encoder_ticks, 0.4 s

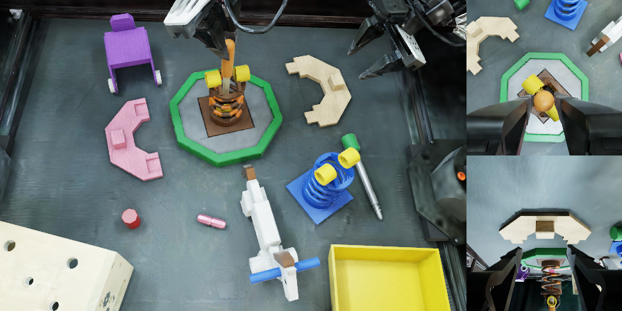R joints -82 5 40 -132 -60 54, 257 -290 72, -15 62 -77, -97 -25 -1, 54. L joints 28 19 -16 -25 71 60, 165 -22 211, -22 -44 -87, -88 47 -1, 19. Camera -261 -11 699, 44 -4 -90, 1 -100 5
1115,2100,2505,542,1361,2666,54,2364,2267,1861,1764,2853,2727,19

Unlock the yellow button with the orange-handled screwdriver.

1115,2100,2505,542,1361,2666,54,2363,2261,1896,1761,2827,2737,0
